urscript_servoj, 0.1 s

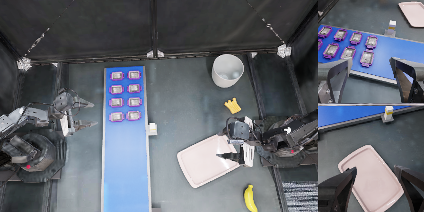R joints 28 -41 58 -43 40 65, -36 -193 172, 13 72 -69, 98 -21 -4, 62. L joints 56 -49 73 113 -38 -92, 108 240 150, 18 -82 -54, -97 -23 2, 62. Camera -238 21 1019, 39 -2 -92, -6 -100 0
servoj([0.4879, -0.7106, 1.0123, -0.7527, 0.6945, 1.1404]) # right
rq_move(3) # right
servoj([0.9772, -0.8555, 1.2812, 1.9678, -0.6587, -1.6131]) # left
rq_move(3) # left

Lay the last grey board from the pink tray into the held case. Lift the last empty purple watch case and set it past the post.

rq_move(0) # right
servoj([1.0640, -1.0154, 1.2854, 2.0870, -0.7641, -1.7481]) # left
rq_move(0) # left
